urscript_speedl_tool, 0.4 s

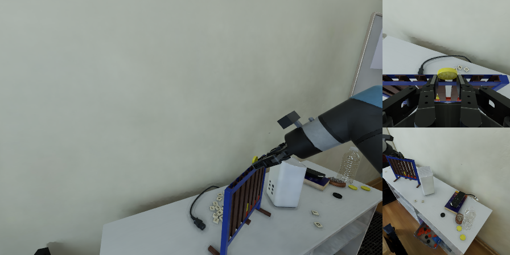R 217 239 427, -51 71 49, 69 0 72, 29. Camera 503, 0 28 96, 100 0 0

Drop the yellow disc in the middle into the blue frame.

speedl(in_tool([0.000, 0.000, 0.001, 0.00, 0.00, 0.00]), a=5)
rq_move(255)
